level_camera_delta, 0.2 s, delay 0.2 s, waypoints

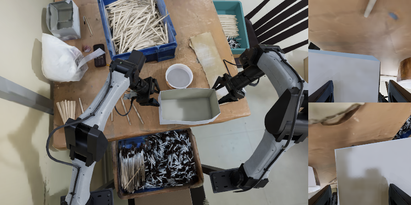R 264 676 235, -62 72 -32, 22 -22 -95, 61. L 12 682 227, 63 75 -20, 12 16 98, 60. Camera 760, 0 96 29, 100 0 0

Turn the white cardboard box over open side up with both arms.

R470505508498502508499 L529497485494501488499
